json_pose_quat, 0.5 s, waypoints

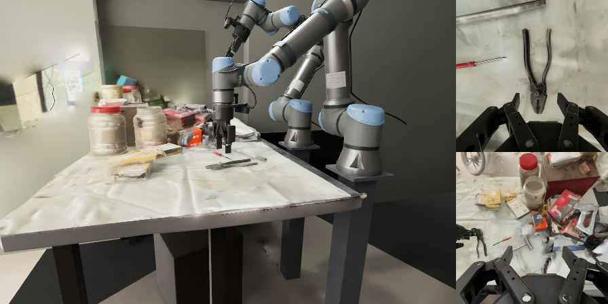R 380 -291 424, 50 0 -87, -1 -100 -1, 88. L 475 95 69, 0 -1 -100, -25 97 0, 71. Camera 652 994 289, -20 -95 -24, -98 21 0
{"right": {"position": [0.380, -0.291, 0.424], "rotation": [0.004, -0.966, 0.008, -0.259], "gripper": 0.088}, "left": {"position": [0.475, 0.095, 0.069], "rotation": [0.003, 0.127, -0.992, 0.002], "gripper": 0.071}}

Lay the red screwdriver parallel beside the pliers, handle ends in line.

{"left": {"position": [0.473, -0.007, 0.089], "rotation": [0.003, -0.251, -0.968, 0.002], "gripper": 0.070}}
